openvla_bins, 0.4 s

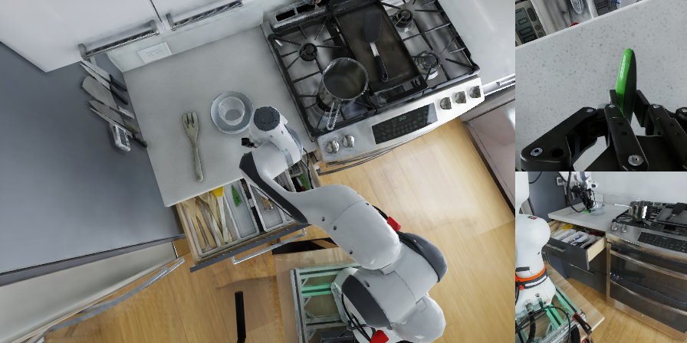R 7 -99 982, -2 9 100, -100 4 -2, 21. Camera 1017, -1 -18 -98

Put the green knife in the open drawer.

128 128 128 127 128 127 1
